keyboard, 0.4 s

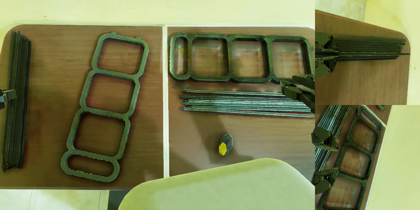R 377 665 274, -26 71 66, 93 1 37, 36. L -484 785 281, -4 87 50, 100 0 8, 7. Camera 846, 0 96 29, 100 0 0

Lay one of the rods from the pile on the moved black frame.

L> d58 r6 w31 i2 e6 j1 x7
